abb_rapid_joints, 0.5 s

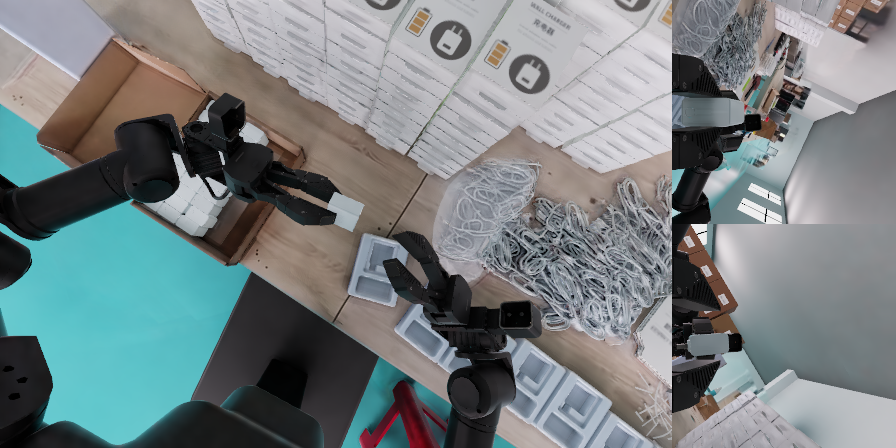R joints 20 -23 -1 -118 -61 19 63, 341 -67 245, 26 87 42, 87 -2 -50, 50. L joints -20 64 -38 -113 77 12 -51, 357 54 245, 1 -100 3, -90 0 44, 28. Camera 294 19 707, 9 4 -99, 42 -91 0
T_ROB_R: MoveAbsJ [20.4,-23.0,-1.5,-117.6,-61.4,19.3,62.7], vmax, fine, tool0;
T_ROB_R: g_MoveTo 50.3;
T_ROB_L: MoveAbsJ [-20.2,63.7,-37.8,-113.0,76.6,12.0,-50.9], vmax, fine, tool0;
T_ROB_L: g_MoveTo 27.9;

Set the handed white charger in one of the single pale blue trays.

T_ROB_R: MoveAbsJ [20.7,-22.6,-0.6,-119.0,-61.6,19.7,62.1], vmax, fine, tool0;
T_ROB_R: g_MoveTo 49.7;
T_ROB_L: MoveAbsJ [-14.4,60.4,-38.1,-119.1,80.3,7.6,-42.6], vmax, fine, tool0;
T_ROB_L: g_MoveTo 0.0;
